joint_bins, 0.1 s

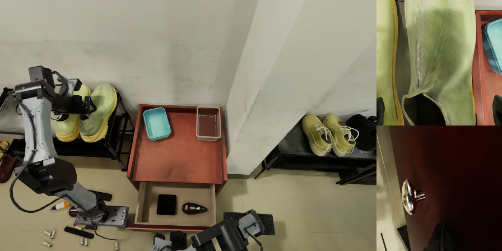R joints 117 124 65 -47 32 31, -51 -17 320, 58 3 -82, 82 0 58, 0. L joints 21 97 109 -81 18 17, 357 390 645, 43 -17 -89, -4 -98 17, 97. Camera -103 -37 1345, 50 0 -86, 5 -100 2

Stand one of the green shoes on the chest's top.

116 123 119 140 130 114 0 126 133 127 127 125 128 255
